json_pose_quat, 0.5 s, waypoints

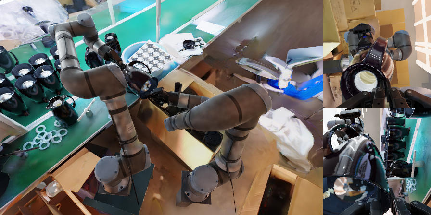R 376 79 322, 13 99 -5, -3 -4 -100, 16. L 480 218 409, -62 -78 -6, -12 2 99, 5. Camera -191 -29 1045, 56 3 -83, 9 -100 2
{"right": {"position": [0.376, 0.079, 0.322], "rotation": [0.689, -0.721, 0.058, -0.038], "gripper": 0.016}, "left": {"position": [0.480, 0.218, 0.409], "rotation": [0.657, 0.676, -0.275, -0.189], "gripper": 0.005}}

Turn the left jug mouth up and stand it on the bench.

{"right": {"position": [0.385, 0.083, 0.316], "rotation": [0.678, -0.732, 0.056, -0.039], "gripper": 0.024}, "left": {"position": [0.490, 0.289, 0.403], "rotation": [0.604, 0.735, -0.266, -0.157], "gripper": 0.000}}
